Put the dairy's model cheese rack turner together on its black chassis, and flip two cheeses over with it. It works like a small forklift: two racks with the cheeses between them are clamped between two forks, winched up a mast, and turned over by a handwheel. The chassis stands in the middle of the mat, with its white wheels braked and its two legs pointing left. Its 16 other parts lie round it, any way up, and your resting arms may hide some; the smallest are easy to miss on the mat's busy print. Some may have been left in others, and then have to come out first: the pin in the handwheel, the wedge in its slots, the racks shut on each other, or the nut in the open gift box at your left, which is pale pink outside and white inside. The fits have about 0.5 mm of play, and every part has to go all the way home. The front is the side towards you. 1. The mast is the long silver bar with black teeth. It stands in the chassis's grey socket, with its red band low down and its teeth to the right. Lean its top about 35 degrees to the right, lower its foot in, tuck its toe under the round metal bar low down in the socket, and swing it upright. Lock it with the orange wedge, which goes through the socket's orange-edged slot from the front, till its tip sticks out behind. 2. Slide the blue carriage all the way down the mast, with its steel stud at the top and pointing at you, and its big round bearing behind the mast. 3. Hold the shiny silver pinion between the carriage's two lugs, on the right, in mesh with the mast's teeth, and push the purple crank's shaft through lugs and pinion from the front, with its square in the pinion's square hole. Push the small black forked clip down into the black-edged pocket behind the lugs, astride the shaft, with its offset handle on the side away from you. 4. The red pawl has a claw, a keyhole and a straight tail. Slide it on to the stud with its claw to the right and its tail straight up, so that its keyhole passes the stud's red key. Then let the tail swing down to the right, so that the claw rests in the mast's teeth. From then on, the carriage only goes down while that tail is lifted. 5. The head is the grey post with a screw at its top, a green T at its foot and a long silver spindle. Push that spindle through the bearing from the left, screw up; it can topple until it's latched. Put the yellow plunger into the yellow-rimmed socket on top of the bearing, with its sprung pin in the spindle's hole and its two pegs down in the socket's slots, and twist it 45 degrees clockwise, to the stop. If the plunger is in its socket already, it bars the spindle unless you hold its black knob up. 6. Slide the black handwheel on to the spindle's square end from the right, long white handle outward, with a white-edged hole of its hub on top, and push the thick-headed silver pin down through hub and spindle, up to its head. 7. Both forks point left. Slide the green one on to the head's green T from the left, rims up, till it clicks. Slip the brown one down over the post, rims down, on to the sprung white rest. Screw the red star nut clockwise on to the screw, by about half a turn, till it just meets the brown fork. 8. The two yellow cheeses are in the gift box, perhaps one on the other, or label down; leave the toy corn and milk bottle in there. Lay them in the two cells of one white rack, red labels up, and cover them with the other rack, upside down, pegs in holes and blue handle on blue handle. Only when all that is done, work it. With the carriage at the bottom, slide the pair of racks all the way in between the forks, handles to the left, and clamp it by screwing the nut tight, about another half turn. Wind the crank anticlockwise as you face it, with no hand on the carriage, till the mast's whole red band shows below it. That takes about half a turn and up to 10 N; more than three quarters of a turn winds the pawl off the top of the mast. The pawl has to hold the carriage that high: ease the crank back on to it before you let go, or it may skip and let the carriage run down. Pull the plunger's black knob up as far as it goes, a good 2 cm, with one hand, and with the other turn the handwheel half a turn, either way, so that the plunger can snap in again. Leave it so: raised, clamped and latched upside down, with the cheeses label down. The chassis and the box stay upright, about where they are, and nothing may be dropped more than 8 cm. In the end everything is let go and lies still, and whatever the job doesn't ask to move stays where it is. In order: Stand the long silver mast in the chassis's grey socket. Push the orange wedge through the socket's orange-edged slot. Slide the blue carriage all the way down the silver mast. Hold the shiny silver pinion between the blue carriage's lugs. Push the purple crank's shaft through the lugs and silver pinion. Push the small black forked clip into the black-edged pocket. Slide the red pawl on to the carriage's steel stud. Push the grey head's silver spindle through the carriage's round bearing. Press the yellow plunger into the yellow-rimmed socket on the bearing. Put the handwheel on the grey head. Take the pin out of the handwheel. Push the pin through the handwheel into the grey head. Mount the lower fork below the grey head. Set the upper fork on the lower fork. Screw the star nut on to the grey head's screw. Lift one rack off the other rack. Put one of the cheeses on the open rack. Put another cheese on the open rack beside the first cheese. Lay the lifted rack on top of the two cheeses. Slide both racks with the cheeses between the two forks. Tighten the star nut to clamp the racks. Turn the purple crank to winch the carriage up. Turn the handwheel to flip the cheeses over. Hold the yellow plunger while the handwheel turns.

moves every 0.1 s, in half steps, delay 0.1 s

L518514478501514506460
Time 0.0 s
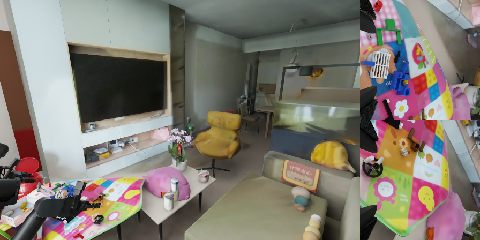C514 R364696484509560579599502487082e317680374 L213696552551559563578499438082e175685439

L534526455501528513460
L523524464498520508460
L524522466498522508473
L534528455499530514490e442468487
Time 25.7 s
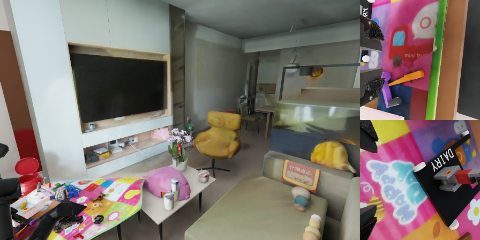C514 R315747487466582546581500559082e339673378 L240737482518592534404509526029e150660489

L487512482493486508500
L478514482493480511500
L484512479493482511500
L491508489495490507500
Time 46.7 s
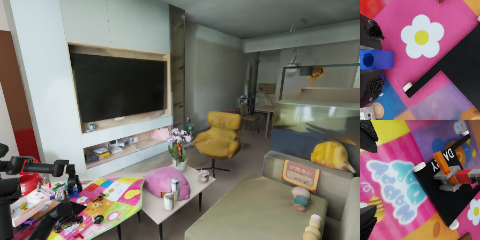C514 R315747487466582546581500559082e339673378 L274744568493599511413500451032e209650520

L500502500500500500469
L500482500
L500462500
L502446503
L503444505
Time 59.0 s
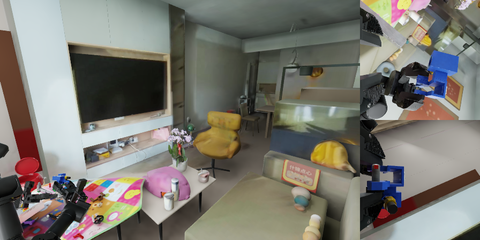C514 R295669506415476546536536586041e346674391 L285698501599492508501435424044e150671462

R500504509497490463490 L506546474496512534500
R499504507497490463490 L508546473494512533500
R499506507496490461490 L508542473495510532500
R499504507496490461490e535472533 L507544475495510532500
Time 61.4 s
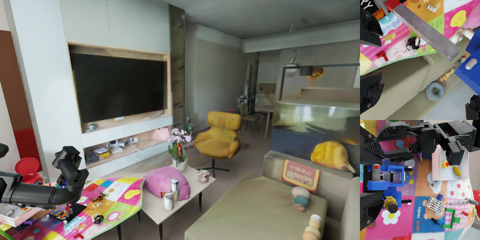C514 R297679514450585516530499595041e368638439 L287714493595532495518434427044e149668472

R501512502498500497490
R504510502
R504506502
R505504502
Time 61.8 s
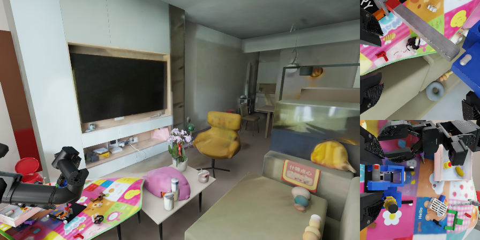C514 R296680514451586515530500595041e367638440 L287714493595532495518434427044e149668472

R504502502
R504502502
R504502502
hold
hold
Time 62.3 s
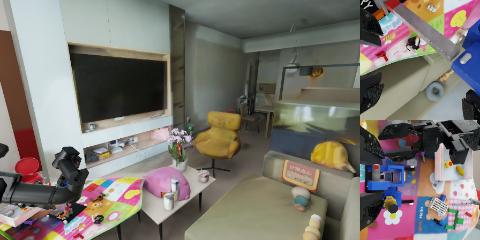C514 R297680515451586516530500595041e367638440 L287714493595532495518434427044e149668472

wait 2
R502500499
hold
R502506499
R502512499
R501516497
R502510499
R502508499
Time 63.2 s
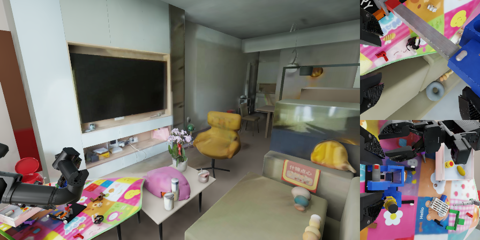C514 R297682515451586515530500595041e367639439 L287714493595532495518434427044e149668472

R502510499
R502514499
R500514500
R500508500
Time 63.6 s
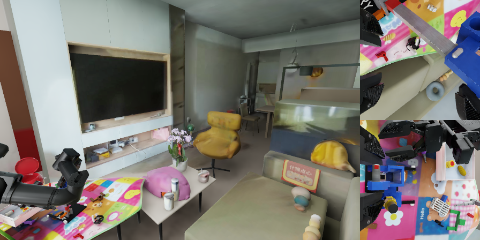C514 R297684515451586516530500595041e367640439 L287714493595532495518434427044e149668472

hold
hold
hold
R502532499
R502562499
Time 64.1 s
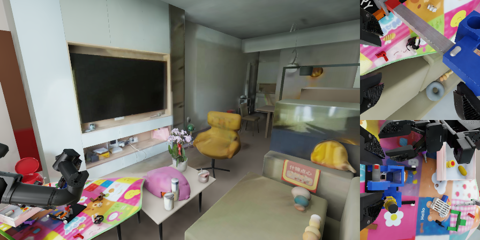C514 R297686515451586516530499595041e367641438 L287714493595532495518434427044e149668472

R502556496
R501554497
R500564500
R502558496
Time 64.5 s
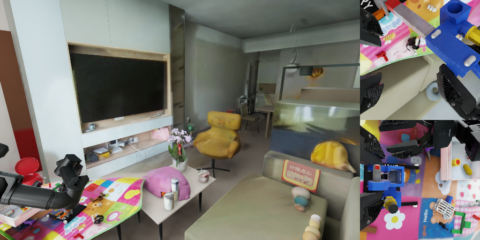C514 R297698515451586516530499595041e366645435 L287714493595532495518434427044e149668472

R502556496499500498490
R502564499
R502556496
R501552497
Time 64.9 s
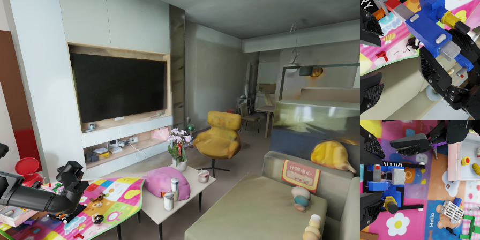C514 R297709515452586516530499595041e365649433 L287714493595532495518434427044e149668472

R500552500
R501554497
R499530498
R499526498
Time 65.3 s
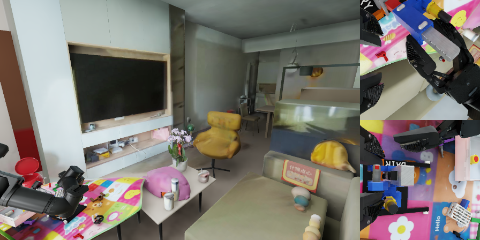C514 R297718515452586516530499595041e364652432 L287714493595532495518434427044e149668472

R500526500
R499528498
R499522498
R499518498
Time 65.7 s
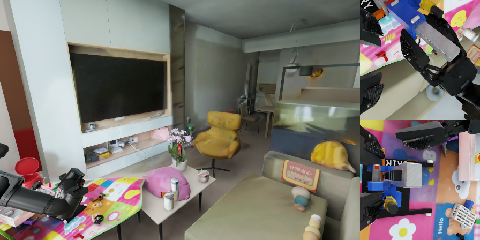C514 R297723515452586516530499595041e363654431 L287714493595532495518434427044e149668472

R500516500
R500514500
R500512500
R499512498
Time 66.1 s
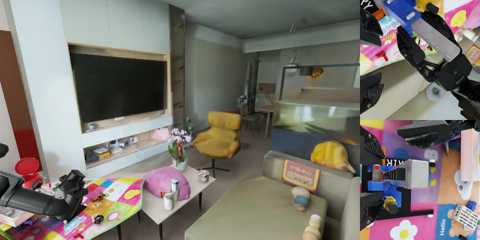C514 R297725515452586516530499595041e363655431 L287714493595532495518434427044e149668472

R499512498
R500508500
hold
hold
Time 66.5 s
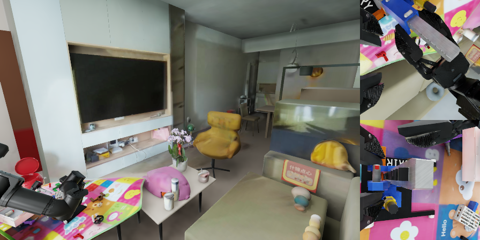C514 R297727515452586516530499595041e362655431 L287714493595532495518434427044e149668472

hold
R499502498499500498514
R499502498499500498512
R499502498500500500511
R500498500500500500505
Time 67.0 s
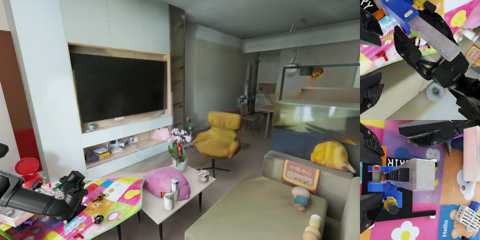C514 R297727515453587516530499595051e362655431 L287714493595532495518434427044e149668472

hold
hold
hold
hold
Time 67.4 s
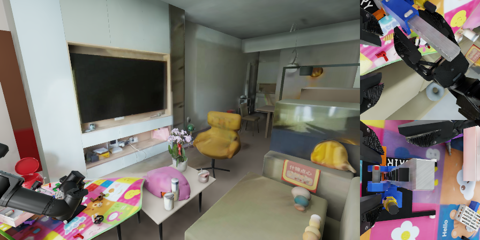C514 R297727515453587516530499595052e363655431 L287714493595532495518434427044e149668472

R510480497
R521460493
R529450495
R528450496
R515470498
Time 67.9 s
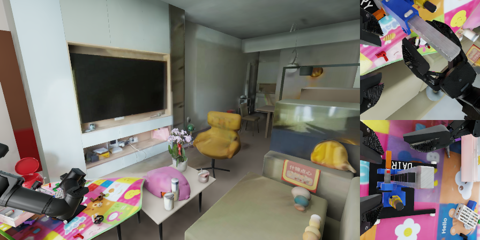C514 R302718513453587515530500595052e365652429 L287714493595532495518434427044e149668472

R505490502
hold
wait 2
R524516514498512501500
R545530530497522499500
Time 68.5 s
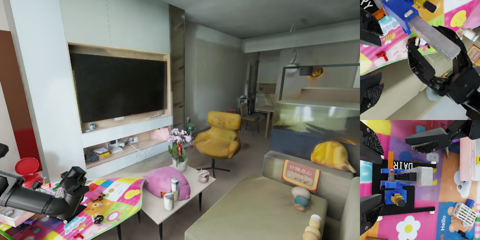C514 R304718514453587517532500595052e366651429 L287714493595532495518434427044e149668472

R552534535496524498500
R546532536496524498500
R551536538496526498500
R548534535496524498500
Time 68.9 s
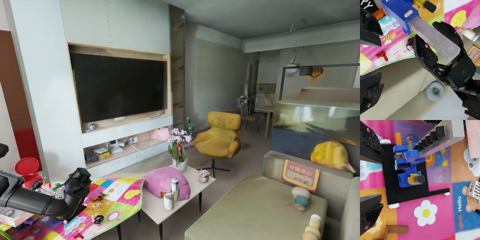C514 R314725521458588522549501587052e364653430 L287714493595532495518434427044e149668472

R549534534494526497500
R549534539494526497500
R551534538495524498500
R551532538495524498500
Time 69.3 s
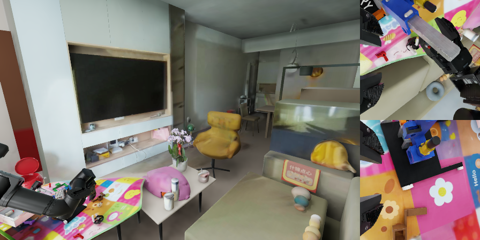C514 R324732528464590525563504577052e361656434 L287714493595532495518434427044e149668472

R554532538494526497500
R548530535494522497500
R532518523496514498500
R527514519497512499500
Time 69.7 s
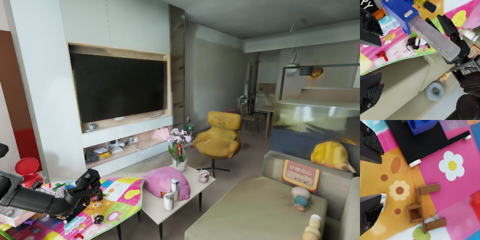C514 R333738534469592526574506567052e357657439 L287714493595532495518434427044e149668472

R525514520497512499500
R525514520496512498500
R522512518497510499500
R517508513497508499500
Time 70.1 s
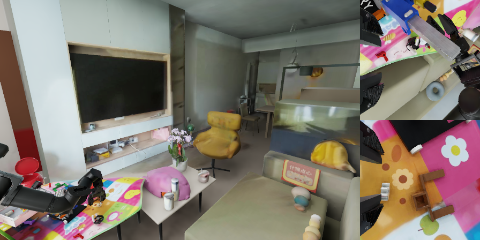C514 R337741537472592526579507561052e355658443 L287714493595532495518434427044e149668472

R515508510499506498500
R509504511
R509506508499504498500
R509504508
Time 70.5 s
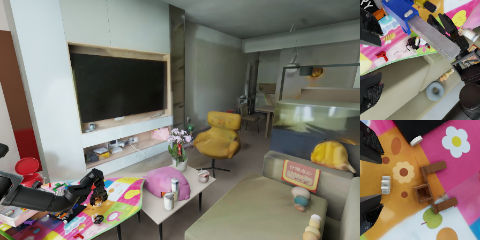C514 R340742538473593526581507558052e353658445 L287714493595532495518434427044e149668472

R508504509498504501500
R509506508
R503502505
hold
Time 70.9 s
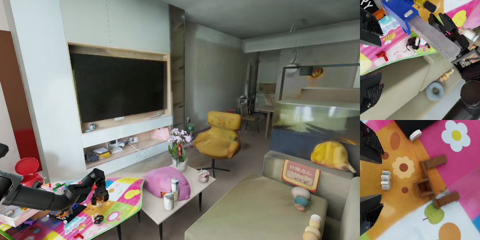C514 R341743539473593526582508557052e352657447 L287714493595532495518434427044e149668472

hold
hold
R495514507501500497500
R493528511
R491532508
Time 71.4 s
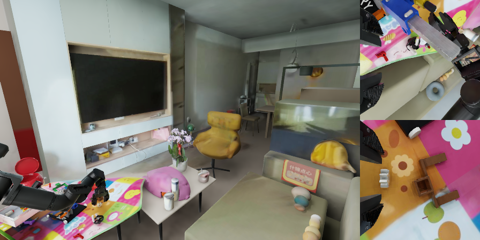C514 R340745541474593527582506557052e351658448 L287714493595532495518434427044e149668472

R497532502
R496530505
R493530504
R498518501502500499460
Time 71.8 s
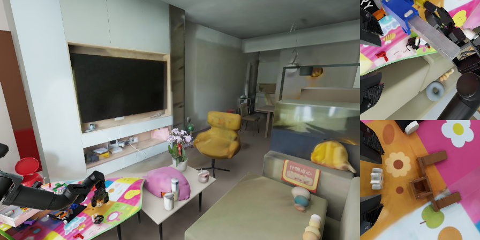C514 R339751542474593526582507557052e348659450 L287714493595532495518434427044e149668472

R501508497502502499460
R502502499500502500460
R500502500500500500466
R502502499500500500466
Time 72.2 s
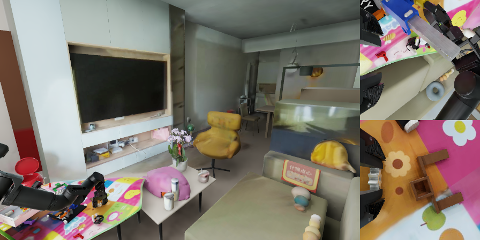C514 R339752542475593527582506557035e347660450 L287714493595532495518434427044e149668472

R502502499500500500466
R502482499
R502462499
R500446504
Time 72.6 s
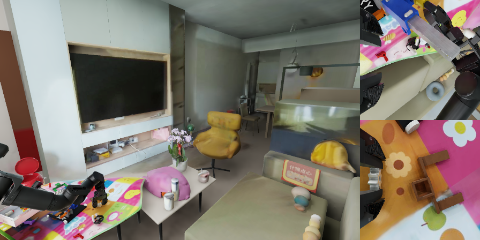C514 R339749541475593526582506556035e348659449 L287714493595532495518434427044e149668472

R498444505
R498466505
R500488504
hold
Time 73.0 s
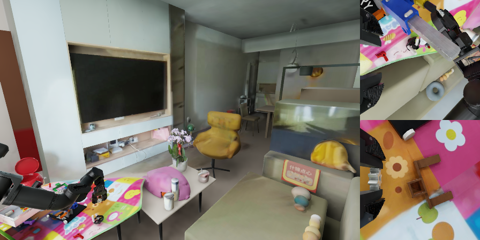C514 R339742542475593527582506557035e351657448 L287714493595532495518434427044e149668472

hold
R482474492504494507490 L498486508493502495483
R466450485509488516490 L496474514482504489483
R461440483513486518490 L496472525482506489487
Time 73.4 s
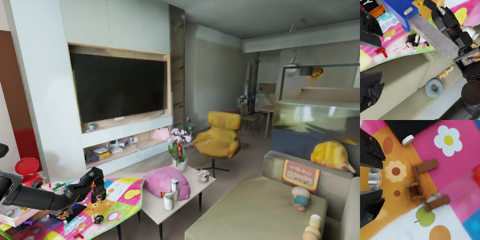C514 R336737540469591528579509560035e353657445 L287711493596527491514428431033e149668473

R473462490509492511490 L497484520490504494494
R471462489509492511490 L497482520490502494500
R463448484511488515490 L495476516485504490500
R462440482512486516490 L495472524484506488500
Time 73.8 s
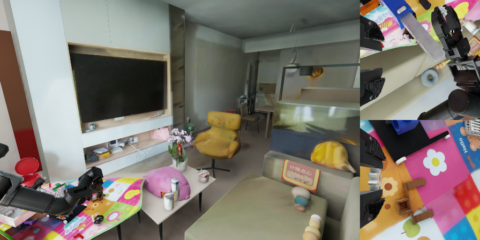C514 R329728537458585532574512566035e358657438 L287706496597519485507421439028e150668476

R473460490509490511490 L496482518489504493500
R474462487509492511490 L497482520489502493500
R464450481511488515490 L496474518483504491500
R462440482512486516490 L498470524482506489500
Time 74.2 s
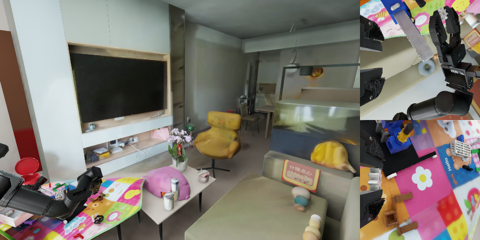C514 R322718534447578533567514573035e361656433 L286702499597511480499414448028e151668478

R475462489509492511490 L499480519491504492500
R475462489509492511490 L499480519489502493500
R465450483511488515490 L498472517482504489500
R462440482512488516490 L498468522481506488500
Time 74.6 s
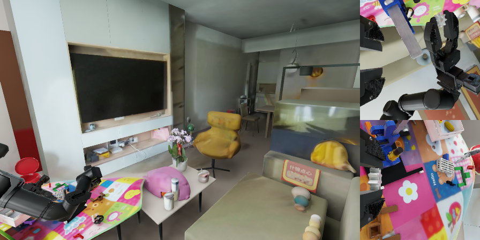C514 R315709531437570534559516579035e363656428 L286697502597502476491410458028e153668481

R477464488509492511490e499510482 L498482517489504493500
R477464488509492511490e497512483 L500482516490504494500
R462450482509488516490 L498474517485506490500
R460438482513486518490 L498468522481504488500e522512510
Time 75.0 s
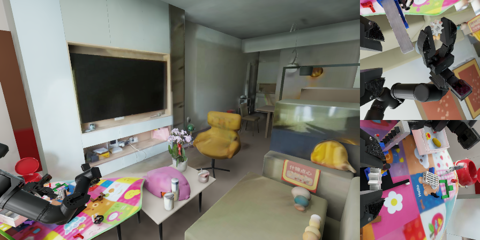C514 R309700528427560533551516584035e363657424 L285692505596493472483407468028e156669484

R478462490509492511490 L499482514489502493500e515510503
R477464488508492509490 L500478516489504493500
R467448482511488515490 L497472520484506488500
R461440481513486518490 L498468524481506488500
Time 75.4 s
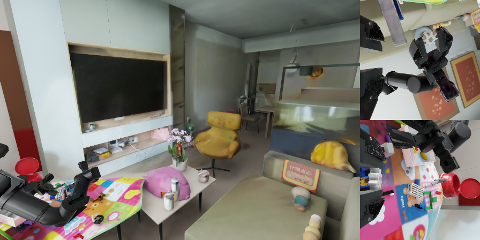C514 R302690525419550531543515589035e363658422 L284687508594482470476405479028e160670486

R477464488508492509490 L499482514489502493500
R476464486508492509490 L499480514489502493500
R467448482511490515490 L498474517482506489500
R461440481513488518490 L498468522481506488500
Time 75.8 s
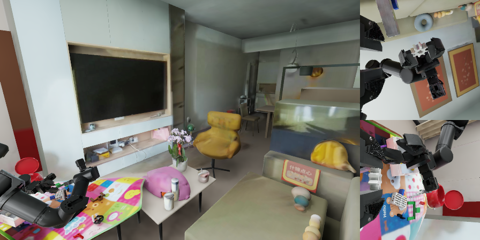C514 R296680522413540528535513593035e363659421 L284682511591473470469405491028e163671489

R474462487509492511490e490516499 L499480514489504493500
R475466489506492510490e487516501 L500482512490504494500
R472458486508490514490 L499478514486504492500
R472456486510490513490 L500476516488504491500
